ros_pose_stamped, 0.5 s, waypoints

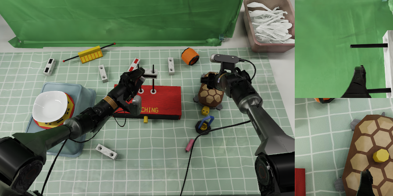R 435 -270 142, 52 -5 -85, -10 -100 0, 45. L 411 9 215, 74 -67 -4, -4 2 -100, 42. Camera 6 -30 848, 45 2 -89, 2 -100 -2
right_pose: {position: {x: 0.4347, y: -0.2698, z: 0.1418}, orientation: {x: 0.961, y: -0.048, z: 0.271, w: 0.013}}
right_gripper: {position: 0.0448}
left_pose: {position: {x: 0.4106, y: 0.0085, z: 0.2146}, orientation: {x: -0.298, y: 0.657, z: -0.635, w: 0.277}}
left_gripper: {position: 0.0420}

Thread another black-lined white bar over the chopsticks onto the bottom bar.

right_pose: {position: {x: 0.5391, y: -0.1188, z: 0.0672}, orientation: {x: 0.965, y: 0.022, z: 0.260, w: -0.003}}
right_gripper: {position: 0.0503}
left_pose: {position: {x: 0.3621, y: 0.0381, z: 0.2232}, orientation: {x: -0.511, y: 0.566, z: -0.641, w: 0.082}}
left_gripper: {position: 0.0431}
